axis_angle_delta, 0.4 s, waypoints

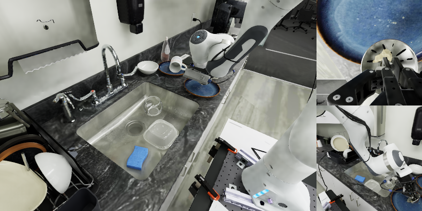R 432 -371 70, -4 -58 -82, 100 -4 -1, 12. Camera 203 456 543, 42 -63 -66, -81 -59 5

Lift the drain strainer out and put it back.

position: 1.0 0.0 -0.5; rotation: -1.00 -0.02 0.06 11.4; gripper: 0.0
